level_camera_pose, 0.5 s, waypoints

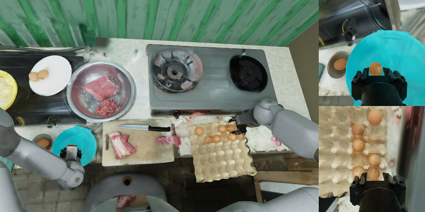R 534 977 252, -1 100 5, -15 -5 99, 50. L -275 1110 144, -24 86 44, 97 26 3, 45. Camera 1137, 15 93 33, 99 -16 0
R634744313499600505485495599050 L431777286476586544597526503045

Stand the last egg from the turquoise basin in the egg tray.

L431777286475586544597526503033
